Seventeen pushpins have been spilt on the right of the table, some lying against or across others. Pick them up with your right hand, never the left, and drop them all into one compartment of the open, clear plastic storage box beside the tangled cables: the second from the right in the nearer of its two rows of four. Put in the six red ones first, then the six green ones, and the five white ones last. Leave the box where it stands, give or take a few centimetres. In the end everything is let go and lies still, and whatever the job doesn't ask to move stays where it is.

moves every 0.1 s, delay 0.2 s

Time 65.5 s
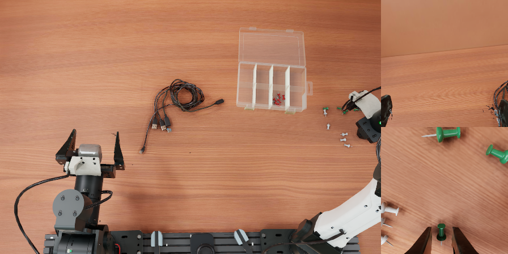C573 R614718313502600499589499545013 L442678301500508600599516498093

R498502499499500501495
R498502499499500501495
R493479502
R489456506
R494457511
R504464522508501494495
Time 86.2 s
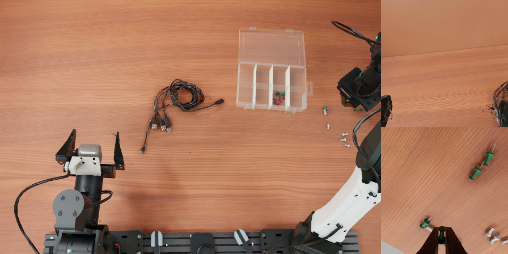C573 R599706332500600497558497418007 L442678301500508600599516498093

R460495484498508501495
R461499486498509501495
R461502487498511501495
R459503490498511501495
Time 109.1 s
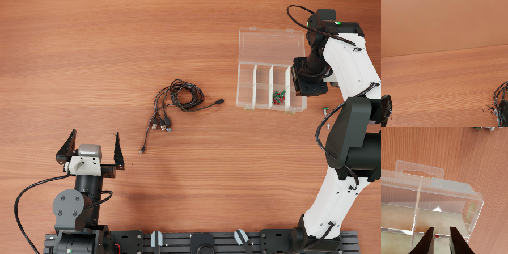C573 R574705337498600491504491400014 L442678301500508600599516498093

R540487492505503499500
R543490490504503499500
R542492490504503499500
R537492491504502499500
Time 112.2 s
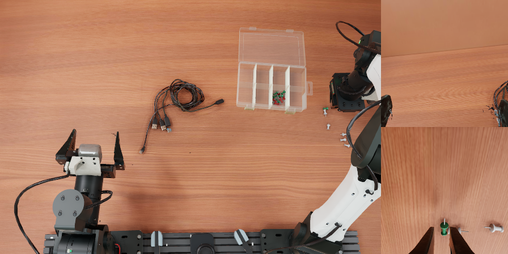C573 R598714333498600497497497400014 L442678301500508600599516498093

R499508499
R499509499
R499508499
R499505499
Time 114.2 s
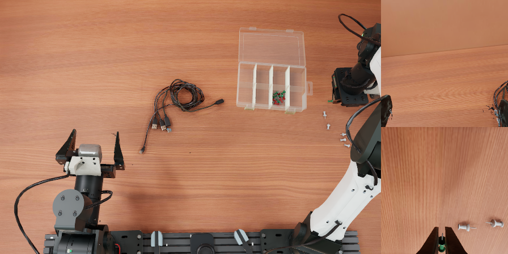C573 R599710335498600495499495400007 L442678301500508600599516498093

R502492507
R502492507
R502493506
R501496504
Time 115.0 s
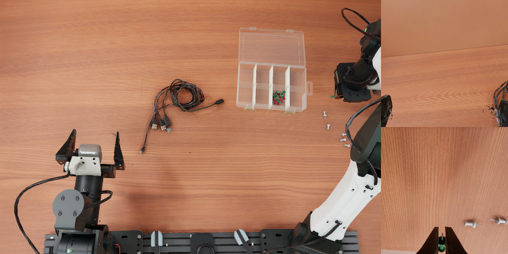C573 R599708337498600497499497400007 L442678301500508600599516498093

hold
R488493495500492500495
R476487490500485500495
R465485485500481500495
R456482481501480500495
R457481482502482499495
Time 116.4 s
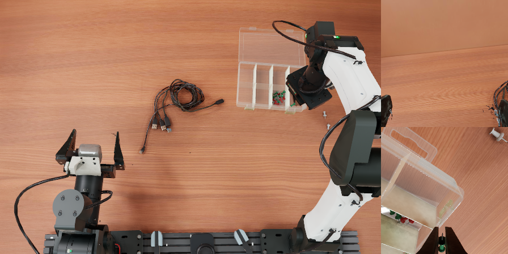C573 R566704332500600493548494413007 L442678301500508600599516498093

R489512521501476500495
R495522510499482500495
R497525505500488500495
R497517503501493500514
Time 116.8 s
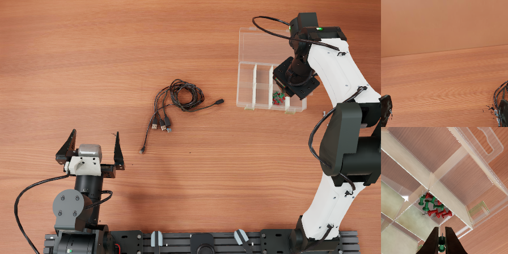C573 R562707339501600495565495424007 L442678301500508600599516498093

R497511496499496500512
R497509492498497500508
R497509492
R497509492
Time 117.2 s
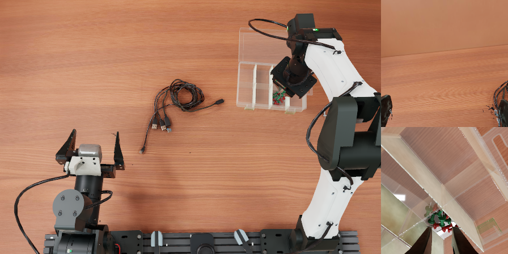C573 R561709342501600497568498427018 L442678301500508600599516498093

R497508493
R500484500498492500500
R503460509499485500500
R516461508502481500500
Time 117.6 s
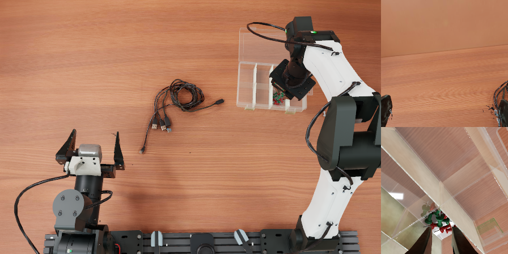C573 R561710340501600495569496428018 L442678301500508600599516498093

R529473505506481500500
R536485490503482500500
R541487483503480500500
R540487481504477500500
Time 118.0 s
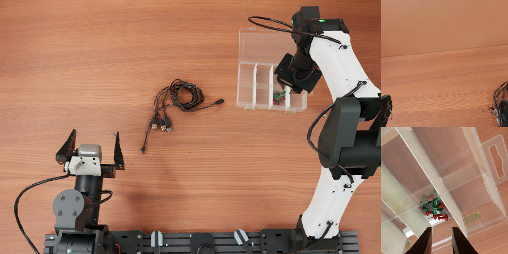C573 R564704341501600493581495441018 L442678301500508600599516498093

R540489482505477500500
R542491482505478500500
R540492483504480500500
R537493484504478500500
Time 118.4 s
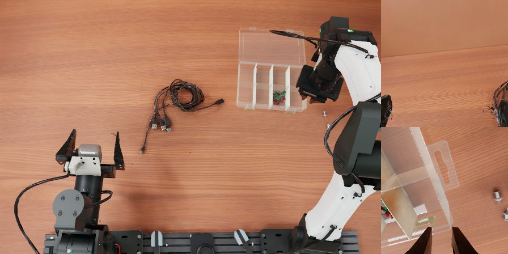C573 R578705333500600492591496460018 L442678301500508600599516498093

R532493486505478499500
R526492489505481499500
R516496495504484499500
R509499500504487499500
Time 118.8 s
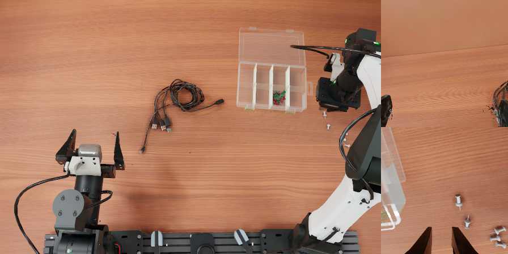C573 R588707328500600492598498478018 L442678301500508600599516498093

R505502502504489499500
R505503501503492500500
R505503500502494500500
R504504500501496500500
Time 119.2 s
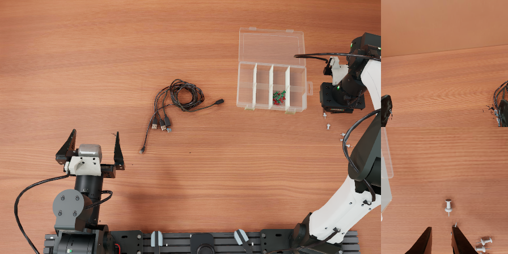C573 R589709328501600495600498491018 L442678301500508600599516498093

R504506500501496500500
R504508499501497500500
R504509498500497501500
R504507497
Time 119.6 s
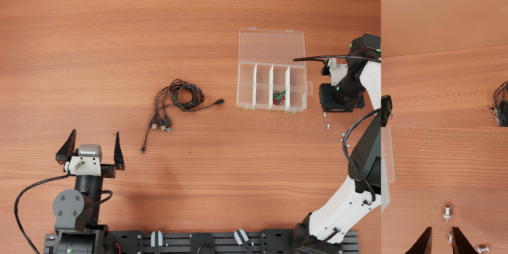C573 R590711329502600498600498496018 L442678301500508600599516498093

R504504498
R504502498
R503502498
R503501498
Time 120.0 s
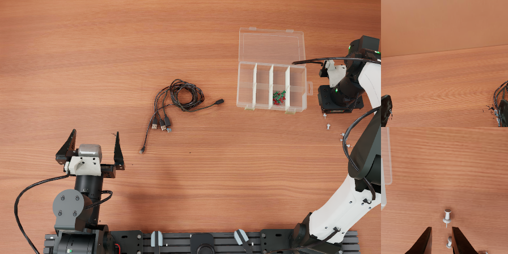C573 R590712329502600497600498499018 L442678301500508600599516498093

R503501498
R503501499
hold
hold
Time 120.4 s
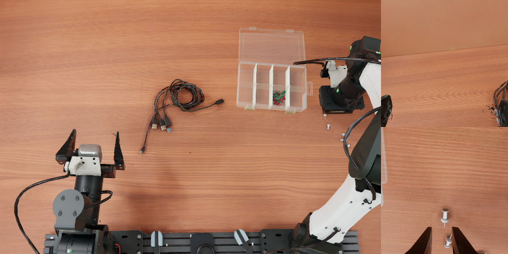C573 R591712328502600497600498498018 L442678301500508600599516498093

hold
hold
R499507499
R500514499
R499519498
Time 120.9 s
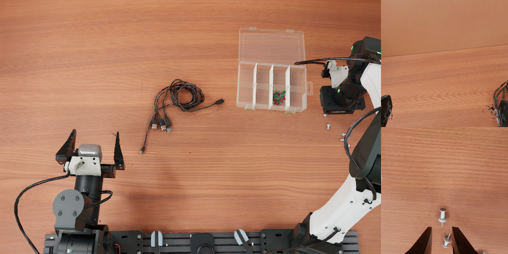C573 R591713329502600498600498498018 L442678301500508600599516498093

R499519498
R499512498499500500482
R499505499499500500482
R499502498499500500495
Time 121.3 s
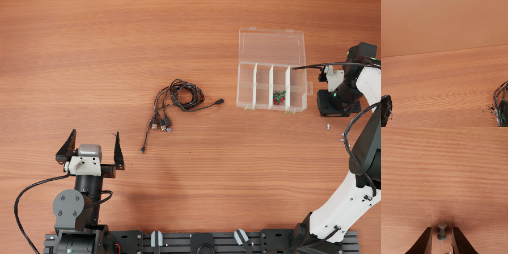C573 R591718328502600497600498498007 L442678301500508600599516498093

R499502498499500500495
R499502498499500500495
R502479507
R505456516
R507458522
R508470525507500498495
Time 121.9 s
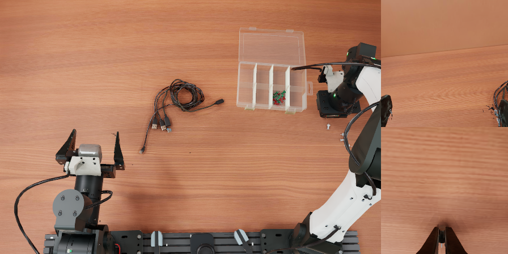C573 R591717327501600493600499498007 L442678301500508600599516498093

R503486512504500499495
R502489507
R502490508503500499495
R502490508503500499495
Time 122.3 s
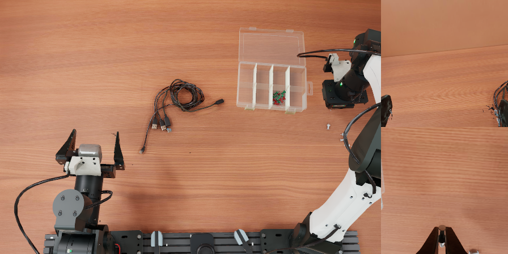C573 R592710331501600495600499498007 L442678301500508600599516498093

R502491507
R501493505
R500496502
R500497501
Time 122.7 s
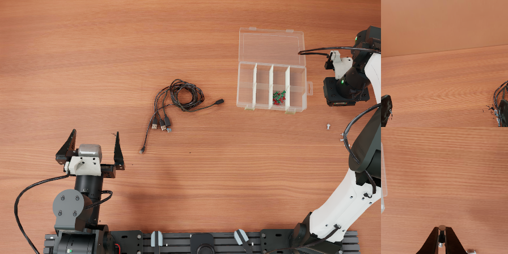C573 R592709333502600497600498498007 L442678301500508600599516498093

R500498501
R500498501
R500498501
R500498501
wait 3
R487491496
R475484492500502500495
R469479489501503500495
R461484488501504499495
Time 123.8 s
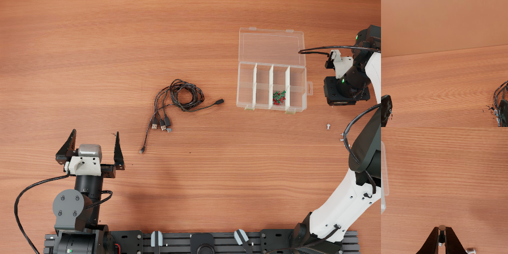C573 R591707333502600496600498497007 L442678301500508600599516498093

R457494485500505500495
R456503484498505500495
R457504487497506501495
R458503493498507500495
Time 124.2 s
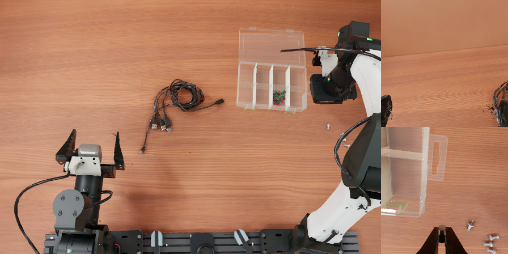C573 R577702331502600498600498497007 L442678301500508600599516498093

R461503504499508500495
R463503513499508500495
R469503520500507500495
R479513522499507500495
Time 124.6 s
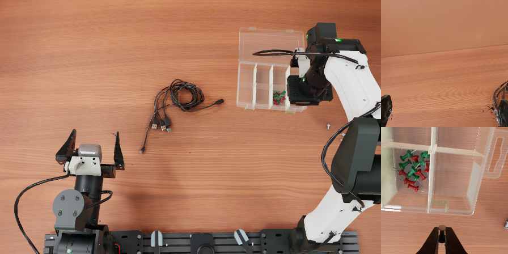C573 R566702332502600498600497494007 L442678301500508600599516498093

R487522517497507500495
R494530509497506500495
R496534503497504500495
R496526500498502500514
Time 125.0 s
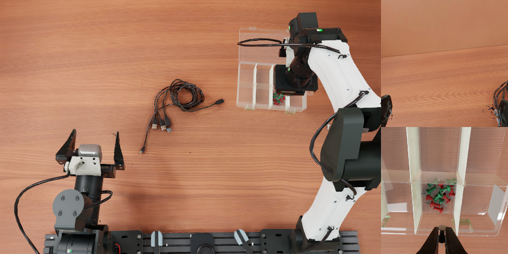C573 R560704339502600499599498489007 L442678301500508600599516498093

R496522492496501500512
R497519490495501500509
R497517490495500500500
R497516491495500500500
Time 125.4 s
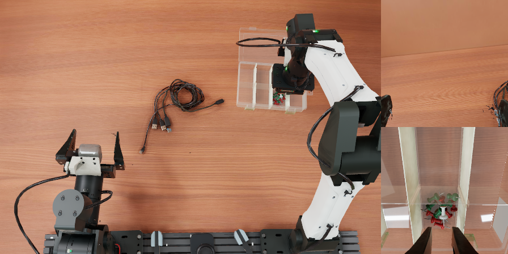C573 R560707341502600501599498486018 L442678301500508600599516498093

R497517491495500500500
R499493498496502500500
R502467507498503500500
R514463505502503500500
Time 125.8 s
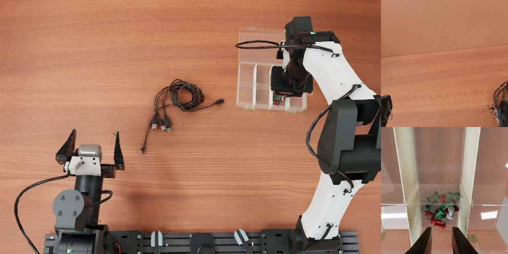C573 R559710339502600496599497486018 L442678301500508600599516498093

R526472502506503500500
R535483485504503500500
R541484478503503500500
R540484478505502500500
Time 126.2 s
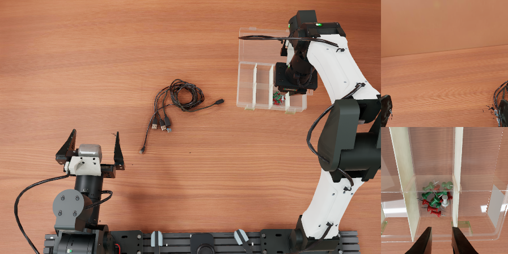C573 R564705337502600492598496482018 L442678301500508600599516498093

R538487480505500500500
R538490478504500500500
R538491478504500499500
R538493477504500499500
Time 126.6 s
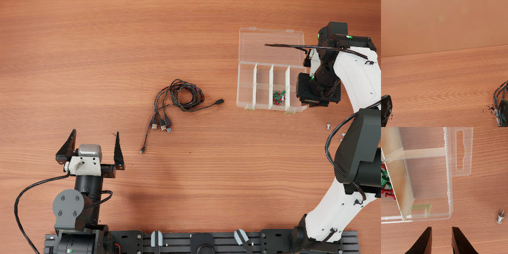C573 R576704329501600492597497478018 L442678301500508600599516498093

R537494478505500499500
R533494481504499499500
R526493485504499499500
R516498494504498499500
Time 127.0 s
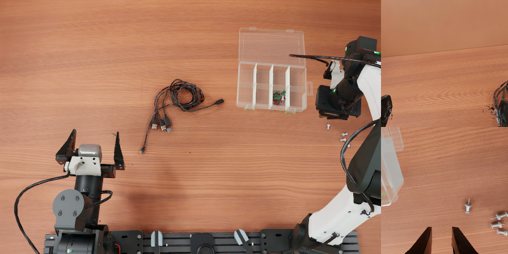C573 R587706322501600493597498474018 L442678301500508600599516498093

R510502499504498499500
R506503502503498499500
R505504501502498499500
R505505500
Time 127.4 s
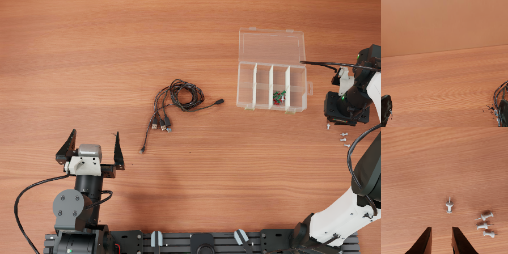C573 R591708320501600495597498475018 L442678301500508600599516498093

R504507499
R504508498
R504510498
R504509498
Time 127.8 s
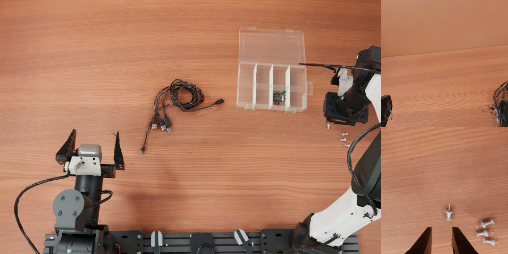C573 R591710321502600497597498476018 L442678301500508600599516498093

R504506498
R504503498
R504501498
R504501498
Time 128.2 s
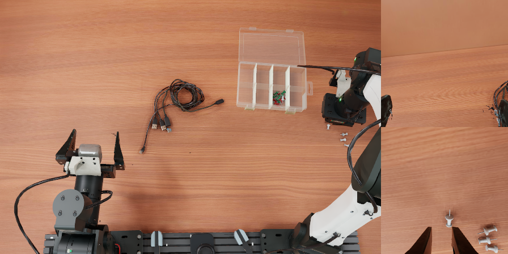C573 R591712321502600496597498476018 L442678301500508600599516498093

R503501498
R503501498
hold
hold
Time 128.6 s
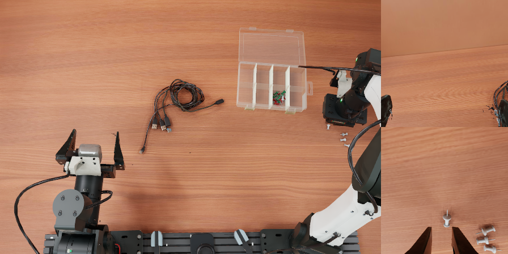C573 R592712321501600496597498476018 L442678301500508600599516498093

hold
hold
R501507500
R503513500
R502518498
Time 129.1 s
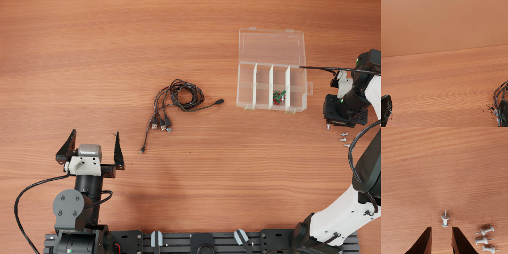C573 R592713321502600497597498476018 L442678301500508600599516498093

R501518497
R499511498500500500482
R500504499500500500482
R499501499500500500495
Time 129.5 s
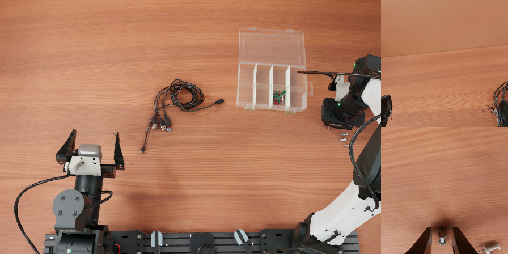C573 R593718321502600497597498476007 L442678301500508600599516498093

R499501498499500500495
R499501498499500500495
R494478500
R488455503
R491456509
R499463522509501497495
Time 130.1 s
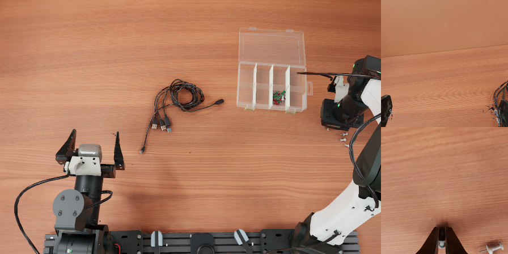C573 R592718318500600492597498476007 L442678301500508600599516498093

R500474517509501497495
R499481511506501498495
R499481510505501498495
R499481510505501498495
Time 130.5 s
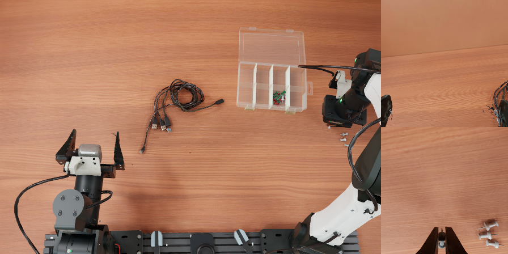C573 R591712319500600492597498476007 L442678301500508600599516498093

R499483510505501498495
R500488508504500499495
R500495503
hold
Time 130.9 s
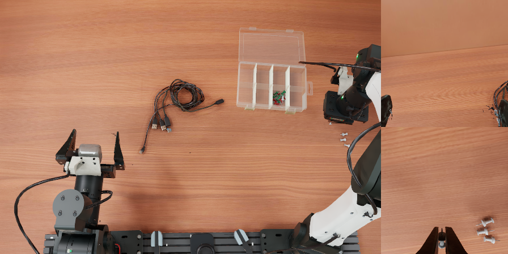C573 R591708322502600497597498475007 L442678301500508600599516498093

hold
hold
R487494501500496500495
R473487501500492500495
R466481503501490500495
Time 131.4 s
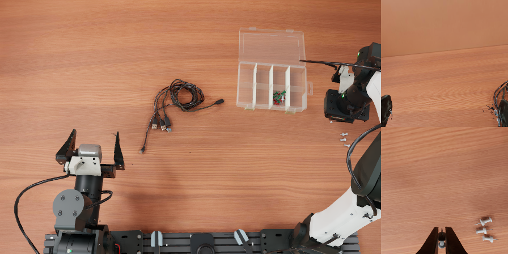C573 R591707322501600496597498476007 L442678301500508600599516498093

R463485507502490499495
R463492510502491499495
R462499509500491500495
R464501513500490500495
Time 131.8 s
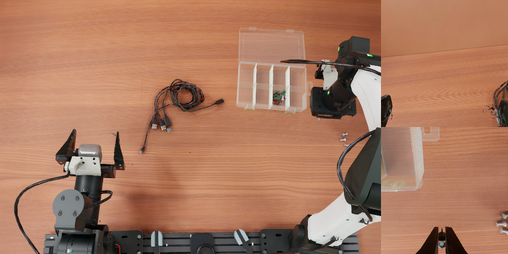C573 R577702324502600498599498490007 L442678301500508600599516498093

R467502517500488500495
R471506525499488500495
R474512529496488500495
R478516530495489500495
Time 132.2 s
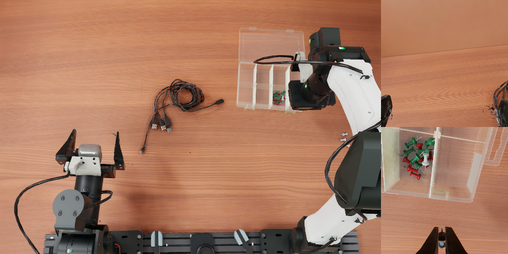C573 R566699329502600501600498501007 L442678301500508600599516498093

R485521524496487500495
R492525519497484500495
R497533509496488500495
R499539504496491499495
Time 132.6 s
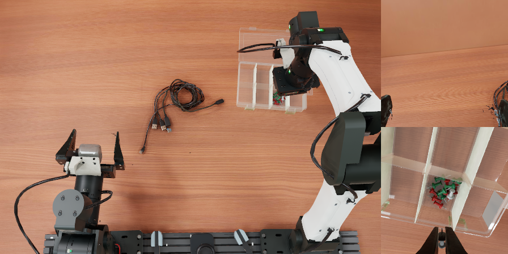C573 R558701339502600500599498514007 L442678301500508600599516498093

R500532500497495499514
R500526493495496499509
R501523489493497500505
R501522490494498500500
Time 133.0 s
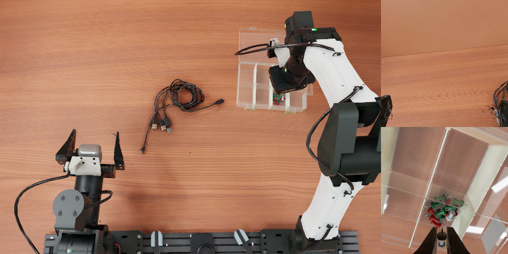C573 R558705342502600503598497519013 L442678301500508600599516498093

R500522490494498500500
R501522490494498499500
R501519492494499499500
R502491501497495500500
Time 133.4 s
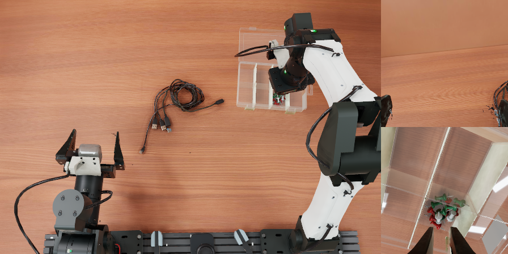C573 R558707341502600501598497520016 L442678301500508600599516498093

R504463510499492500500
R515460506503490500500
R525471501507490501500
R531483485504491500500
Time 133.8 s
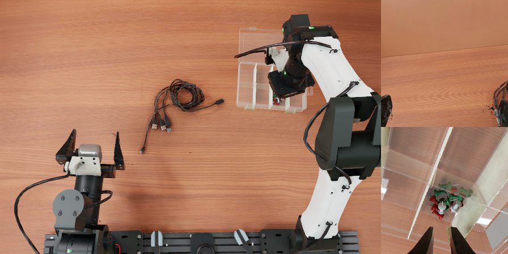C573 R558706339503600494597499526016 L442678301500508600599516498093

R536483477504491500508
R536482478505490500508
R534483478505490500500
R534486477505490500500
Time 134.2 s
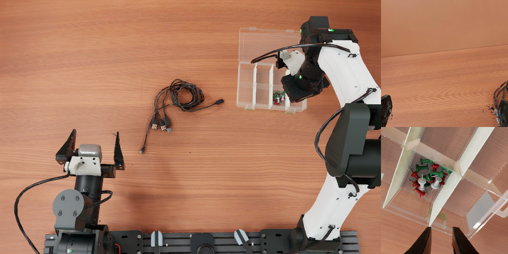C573 R567704333502600493594500535021 L442678301500508600599516498093

R534488476504490500500
R533489476504490499500
R533489478505489499500
R533490477505487499500
